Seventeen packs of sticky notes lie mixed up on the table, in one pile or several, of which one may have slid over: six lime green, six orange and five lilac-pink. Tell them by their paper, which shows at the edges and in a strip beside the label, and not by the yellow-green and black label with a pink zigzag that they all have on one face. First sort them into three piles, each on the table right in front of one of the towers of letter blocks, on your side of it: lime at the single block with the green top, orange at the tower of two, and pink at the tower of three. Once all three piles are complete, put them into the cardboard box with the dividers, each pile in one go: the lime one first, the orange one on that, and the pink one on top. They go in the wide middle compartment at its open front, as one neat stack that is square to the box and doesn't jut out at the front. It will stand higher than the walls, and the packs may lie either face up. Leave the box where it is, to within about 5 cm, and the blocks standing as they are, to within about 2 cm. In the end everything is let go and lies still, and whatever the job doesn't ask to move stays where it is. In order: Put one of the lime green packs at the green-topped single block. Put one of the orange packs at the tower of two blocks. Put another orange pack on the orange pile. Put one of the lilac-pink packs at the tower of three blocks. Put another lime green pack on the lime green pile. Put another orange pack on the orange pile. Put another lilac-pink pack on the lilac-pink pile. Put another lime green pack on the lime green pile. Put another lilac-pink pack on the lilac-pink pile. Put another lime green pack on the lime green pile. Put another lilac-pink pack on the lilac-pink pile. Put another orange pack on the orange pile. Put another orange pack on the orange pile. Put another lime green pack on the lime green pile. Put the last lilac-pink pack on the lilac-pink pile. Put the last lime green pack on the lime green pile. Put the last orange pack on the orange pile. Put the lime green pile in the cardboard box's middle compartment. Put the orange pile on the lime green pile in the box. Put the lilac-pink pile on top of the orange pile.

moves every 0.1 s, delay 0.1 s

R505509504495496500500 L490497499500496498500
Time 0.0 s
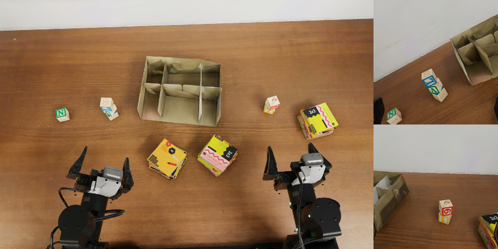C567 R565677313492508599600502508100 L453680309510511599589544486100

R510518507490492500500 L480494499501493495500
R523521516483485498500 L459493497499482490500
R528517522480476497500 L447493495497474485500
R546500535484472488500 L441488491497467481500
R558476547495469479500 L438481488499463480500
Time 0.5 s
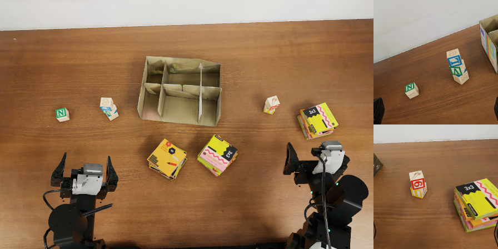C567 R585691320492540591600508505100 L436683308485520597594532509100

R558486542496470481500 L438477482501460480500
R552510530490474488500 L438477476501457480500
R531523516491481493500 L442476467502457481500
R520521511497486494500 L443476461502456482500
R508506507503490495500 L448482453500459483500
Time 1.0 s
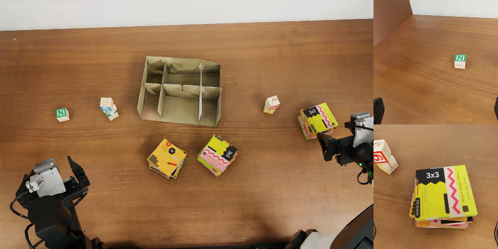C567 R605700330474559576596508527100 L413681298444537574582511556100

R505496506505494497500 L453489448497463484500
R503490506505496498500 L464492456498474489500
R502489506505496498500 L476491469500486494500
R503489506505497499500 L490489488502497498500
R502490506505497499500 L498487501502503500500
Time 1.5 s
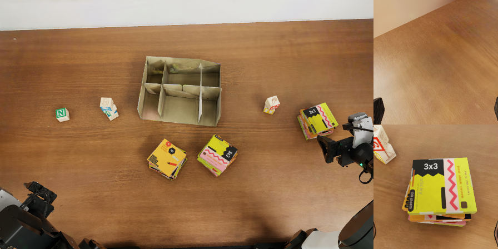C567 R605701330472560575595505531100 L398683279427552544553503584100

R502492505504498500500 L501485507502505502500
R500496503 L500485505502504502500
R501498501 L500485503501503502500
L499485503501502503500
L499488503501502503500
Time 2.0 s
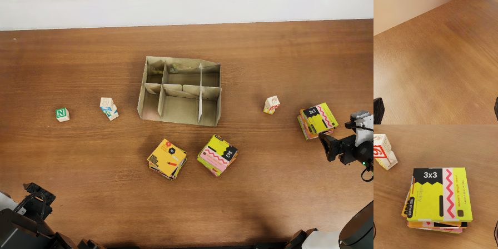C567 R606699332471557577594504533100 L398681280428552547556502583100

L499494501
L499496501
L499497500
hold
hold
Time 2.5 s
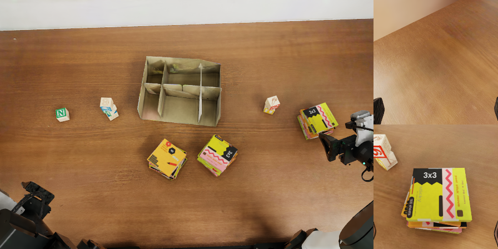C567 R606699332471556577594504533100 L398680280429551548557502582100

hold
R495509507497500502500
R489518513495501504500
R486527523494501504500
R483532530494501504500
R486529528495502503500
R490521525497503501500
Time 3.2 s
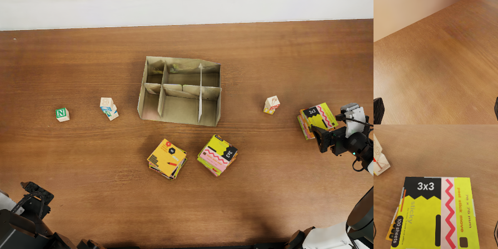C567 R603706341469556576593504535100 L398680280428550548557502582100

R495510517499503500500
R497504511499502500500
R498503504
R497503503
R496503502
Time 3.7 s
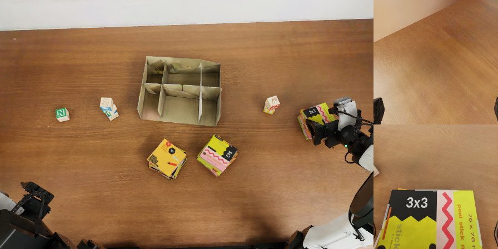C567 R602709346470556577594503534100 L398680280428550548557502582100

R496503501
R496503501
R496503501
R497503501
R499502500
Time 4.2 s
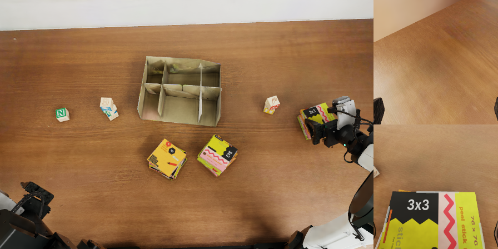C567 R602709347470557577594503534100 L398680280428550548557502582100

R500502500
hold
hold
hold
hold
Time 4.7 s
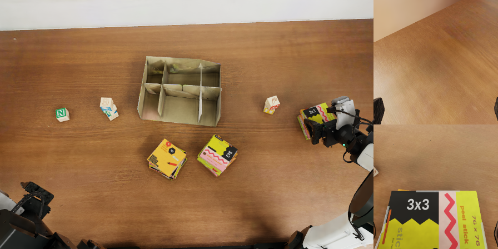C567 R602710347471557577594504533100 L398680280428550548557502582100

R499501500500500500468
R499501500500500500468
R502482503503500497486
R504462506506499495492
R494439505508498494492
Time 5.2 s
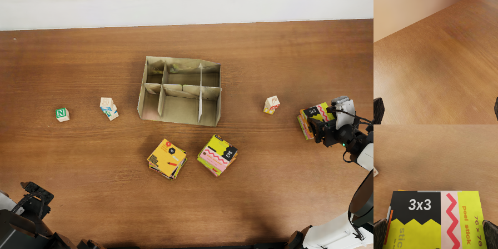C567 R601709346470558576594505533077 L398680280428550548557502582100

R484418505512496492492
R460428497509494495490
R443449488504493499490
R431480481498492502490
R427502475494493504490
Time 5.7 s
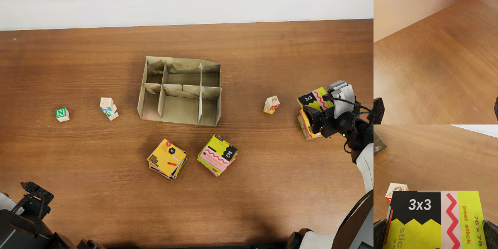C567 R584685346465553577590497543077 L398680280428550548557502582100

R427512475493493503490
R429511477494493502490
R432507481496493501490
R433506483497493501490
R433506483497493500490
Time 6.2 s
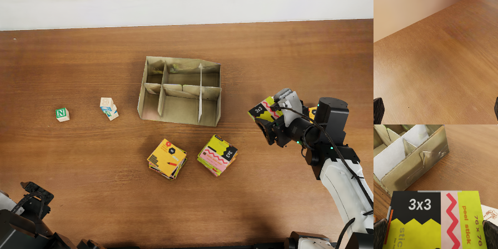C567 R549688339449557565580503560077 L398680280428550548557502582100

R434506482498493500490
R434504483499492499490
R435504484498492499490
R434505486498492499490
R432497492501491500490
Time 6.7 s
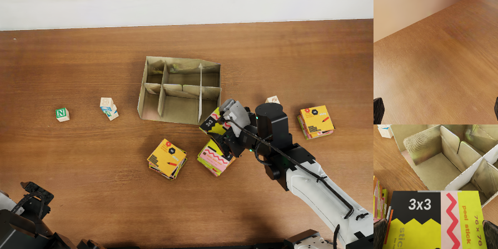C567 R516692330438560551566504575077 L398680280428550548557502582100

R430490496503491501490
R428489496504490501490
R427490494503490502490
R426490493503489502490
R425489495503489502490
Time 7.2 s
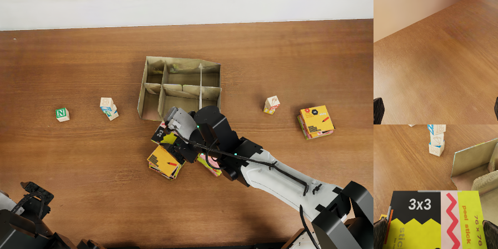C567 R483691325428558538548503587077 L398680280428550548557502582100

R424488496503489503490
R423487500503489503490
R424489502503489503490
R423489508504488503490
R423489510504488503490
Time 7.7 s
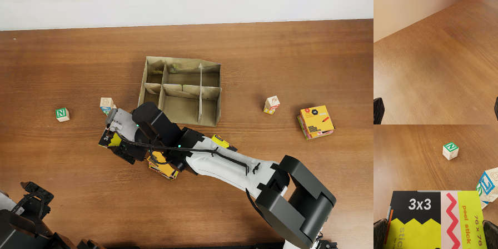C567 R452688325421555527534503594077 L398680280428550548557502582100

R425499509503487502490
R428509507503486502490
R439534501501486499490
R450555496500487497490
R464566493499488496490
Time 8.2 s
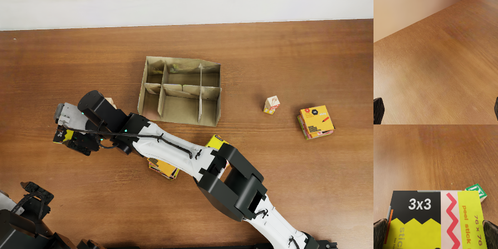C567 R419697329417555513517502598077 L398680280428550548557502582100

R472568491499489497490
R480550493500492499490
R485533495500494500490
R490510497501496502490
R494499498501497502490
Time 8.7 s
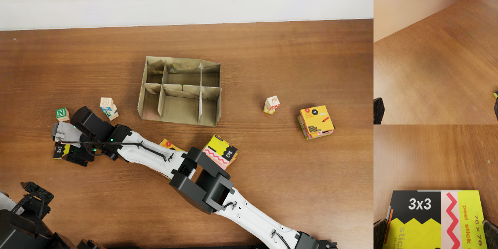C567 R411720327419558506510504599077 L398680280428550548557502582100

R498499498
R498499498
R498499498
R498499498
R498499499
hold
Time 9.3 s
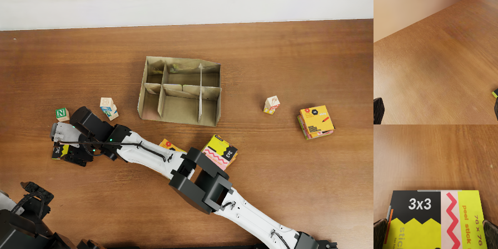C567 R410720326419558505508504600077 L398680280428550548557502582100

hold
hold
hold
R501500500500500500514
R501501500500500499510
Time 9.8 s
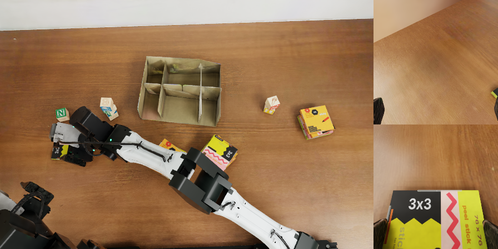C567 R410720326418557504507503600079 L398680280428550548557502582100

R499483501501500501519
R497465503502500503512
R510435498503501504506
R523406493503501505500
R541398487503501504500
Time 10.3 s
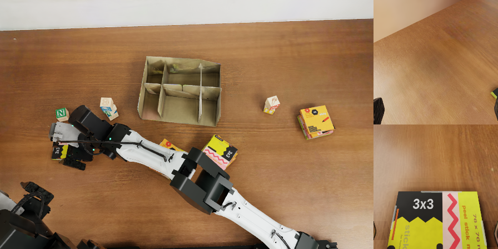C567 R413715324420560503507505600100 L398680280428550548557502582100

R550396486504501506500
R565423487502504504500
R576455489500508500500
R585481496497513497500
R588489502497516496500
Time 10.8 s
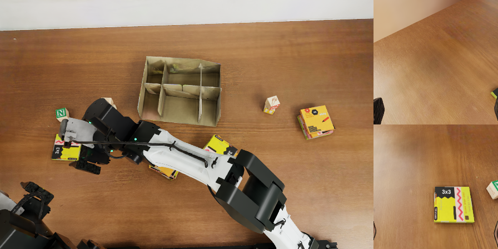C567 R433688316418557505508503600100 L398680280428550548557502582100

R588489508497519497500
R587486512498521498500
R587487515498522498500
R588492517497523497500
R589497517497524496500
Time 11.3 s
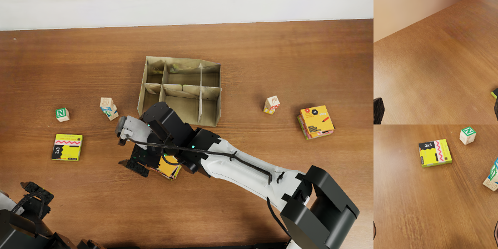C567 R466686317424562518529507596100 L398680280428550548557502582100

R589500516496524495500
R589502515496524494500
R589502515496524494500
R590504514496524494500
R590506513496523493500
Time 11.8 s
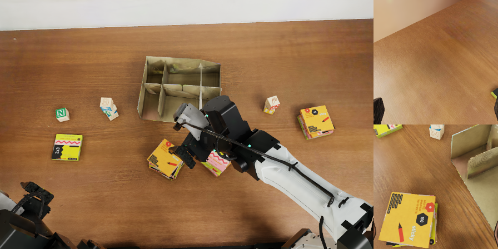C567 R501685324437569535556510582100 L398680280428550548557502582100

R589509512495523492500
R588511511495521491500
R588511511495520491500
R588511510495519491500
R585506510496518492500
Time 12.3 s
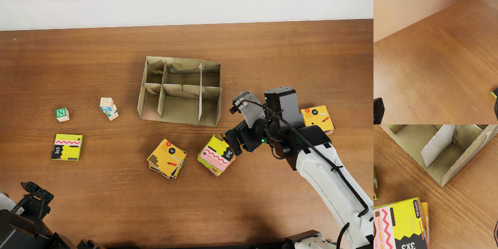C567 R538689331459580544581510558100 L398680280428550548557502582100

R583501512497516493500
R583499516498515493500
R583499516498515493500
R582504513497514494500
R581508511496513494500
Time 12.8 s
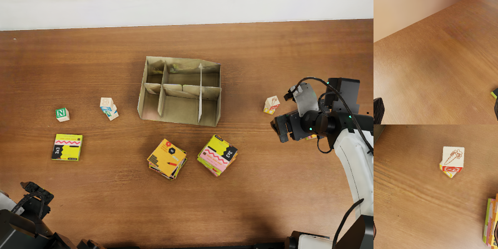C567 R577691338480586546595506531100 L398680280428550548557502582100

R571523506495512495500
R562535502494511496500
R543535499496507497500
R530529500499505496500
R515515499501503497500
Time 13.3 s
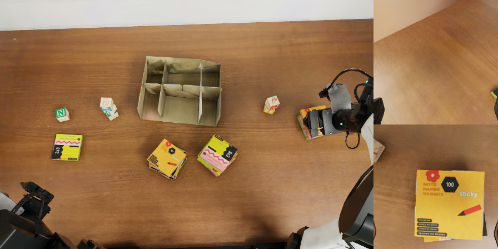C567 R599702342488589544598504519100 L398680280428550548557502582100

R507510492498502498500
R504510487496502500500
R504510487496502500500
R504510487496503500500
R504509488497503500500
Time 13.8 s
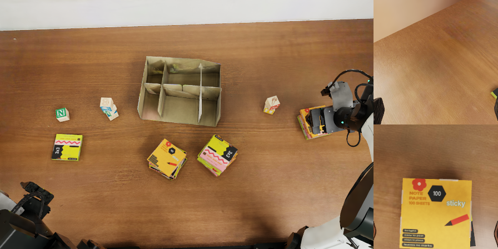C567 R601703344489588546598502519100 L398680280428550548557502582100

R503508489497502500500
R502505493
R501501497
R500500498
hold
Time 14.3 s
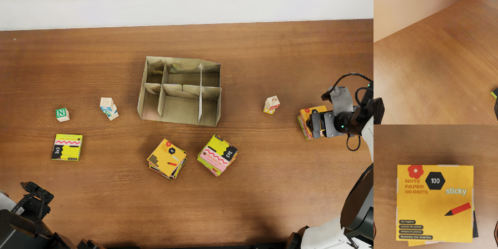C567 R602706341490590543598503517100 L398680280428550548557502582100

hold
R500498500
R500498500
R500498501
R500497501
R500497501
R500497501
R500497501
R500497501
R500498501
R500497501
R500498501
R500498501
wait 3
R497508504499500500500
R493518507498500501500
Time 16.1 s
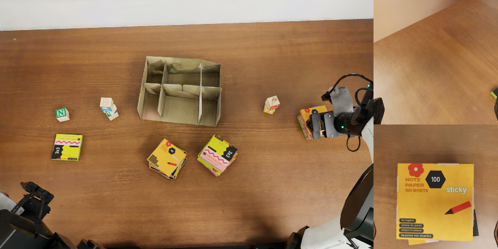C567 R602706341490590544598502517100 L398680280428550548557502582100

R493523510
R492531510496500502500
R492529507495500502500
R494523505496501501500
R495517502497501501500
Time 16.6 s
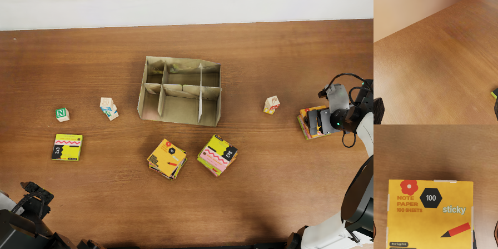C567 R602709346492588546598500518100 L398680280428550548557502582100

R495516500496501502500
R495517497495501502500
R495517497495501502500
R495517497495500502500
R494517497495500503500
R495514498496500502500
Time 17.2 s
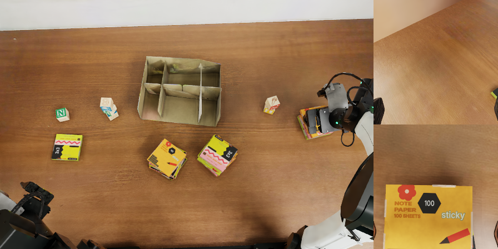C567 R602710346492589546598500518100 L398680280428550548557502582100

R497508499
R498503499
hold
hold
R500501499500500500468
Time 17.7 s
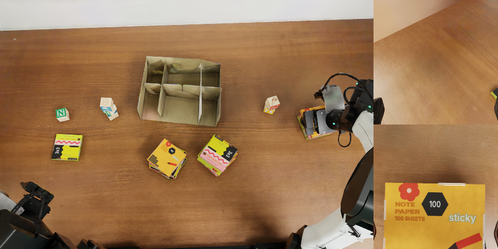C567 R601712346491590544598502517100 L398680280428550548557502582100

R500501499500500500468
R502484505503500499486
R504468509506500498492
R492455497506507498492
R480443486506515498492
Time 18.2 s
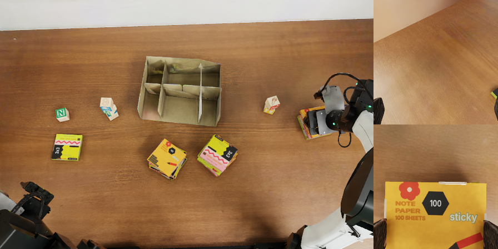C567 R600712344490590542599503517077 L398680280428550548557502582100

R464452476506528498490
R454474468503539500490
R450505472499547501490
R454521483499552501490
R469531492501548499490
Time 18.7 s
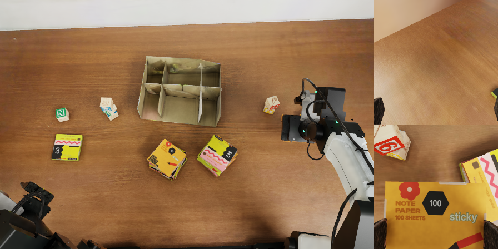C567 R578704334504591541599501488077 L398680280428550548557502582100

R483539495502543497490
R499536497503532497490
R505526502505522498490
R509508505506513498490
R507500504504507498490
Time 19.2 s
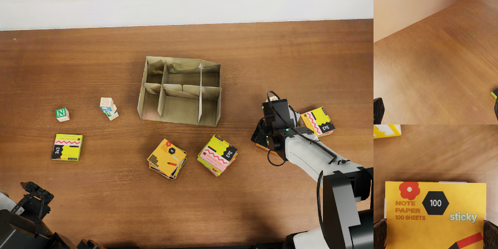C567 R569720332521590537587500450077 L398680280428550548557502582100

R505497502502504498490
R504497502502503498490
R504497502501502498490
R504496502501501498490
R503497503
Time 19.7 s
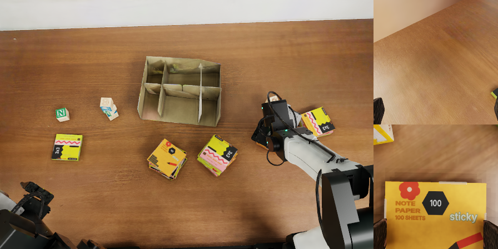C567 R570720332522590537585500448077 L398680280428550548557502582100

R502497502
R502497502
R501497502
R500498502
R500498502
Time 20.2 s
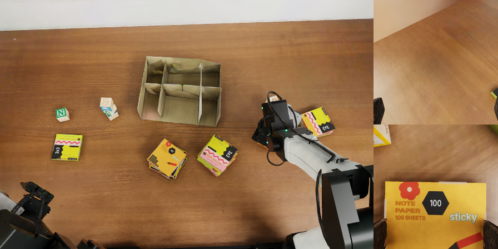C567 R570720333524590538585500448077 L398680280428550548557502582100

R500498502
R500498502
R500498502
R500498502
R500498502
R500498502
R500498502
R500498502
R499498502
R499498502
R499498502
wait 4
R500500500500500500514
R500500500500500500510
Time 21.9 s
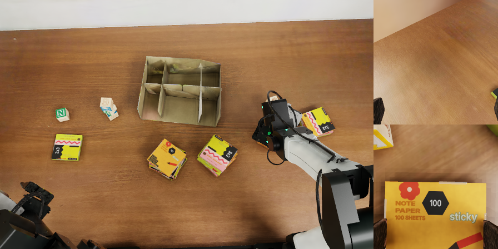C567 R570719333524590538585500448081 L398680280428550548557502582100

R499483506504500500519
R498466511507500501512
R513453512509510501507
R528447510510520501500
R548466504505533501500
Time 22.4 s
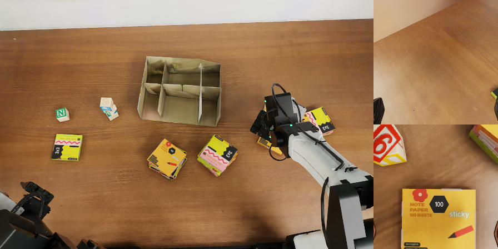C567 R571710335524588540584502445100 L398680280428550548557502582100

R561484500500543501500
R563496512499546501500
R559504524499545501500
R543515521499533500500
R529522511499522499500
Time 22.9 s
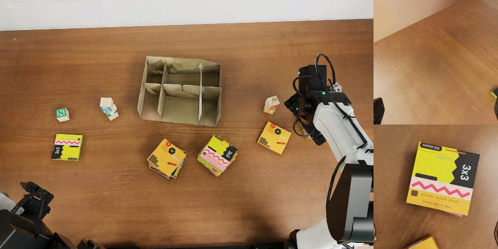C567 R596703341541589521543502410100 L398680280428550548557502582100

R514520500498513499500
R508514498498508500500
R505507500500505499500
R505505499500504499500
R505506498499503499500
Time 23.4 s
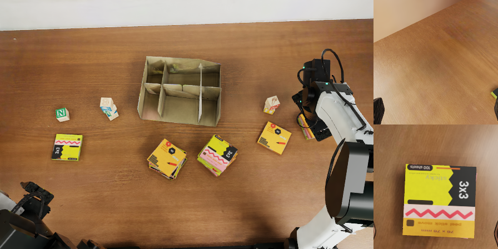C567 R598706342542589517535501406100 L398680280428550548557502582100

R504507498499503499500
R504506498
R503505499
R502502499
hold
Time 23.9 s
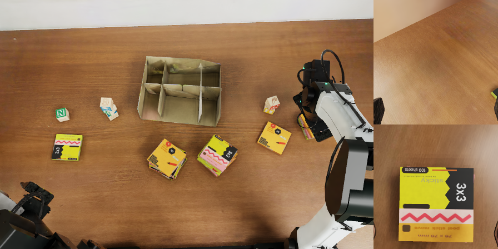C567 R599707342543589515533500405100 L398680280428550548557502582100

hold
hold
hold
R499502499
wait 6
R503510497498499501500
R507519496496499501500
R509525496496499501500
R509525497496499501500
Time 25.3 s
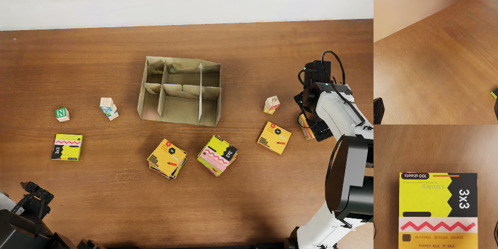C567 R601711342544589514531500405100 L398680280428550548557502582100

R506516500498498501500
R503508502500498501500
R500503500
R499503498
R498503497
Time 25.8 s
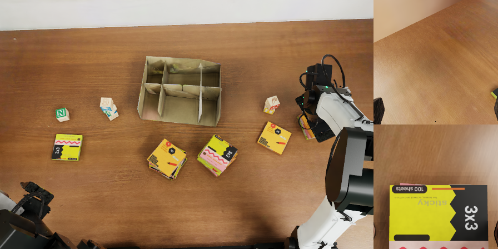C567 R604715343545588515531500405100 L398680280428550548557502582100

R498503497
R498503497
R498503497
R499502497
hold
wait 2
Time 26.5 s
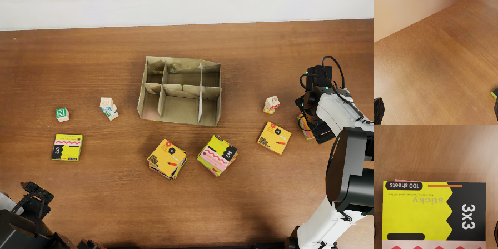C567 R603716343543589514533499405100 L398680280428550548557502582100

hold
R500499500500500500468
R500499500500500500468
R500484506503500499486
R501468510506500499491
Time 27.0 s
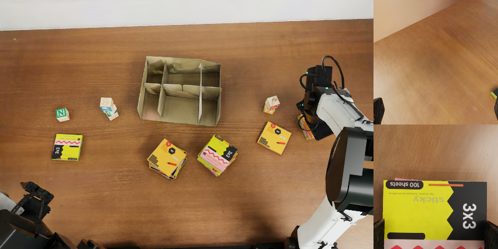C567 R603716343543589514533499406077 L398680280428550548557502582100

R490454498506494499491
R478441487508488499492
R461451474507479499490
R445473463501471499490
R433502474496465499490
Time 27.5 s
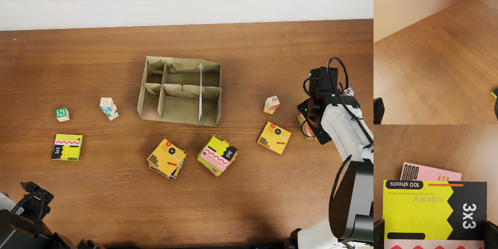C567 R596702335541588523544503410077 L398680280428550548557502582100

R430515489494463499490
R442527500496467500490
R455536500497471500490
R474535501498481499490
R484531502498487499490
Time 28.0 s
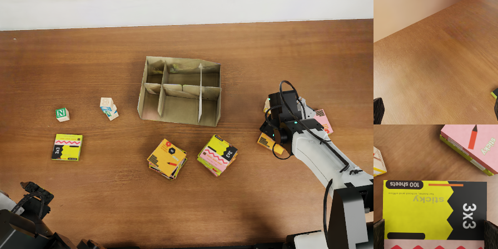C567 R572713332528589536579500439077 L398680280428550548557502582100

R491516503500493500490
R494506502500496500490
R495502500
R495501501
R495501501
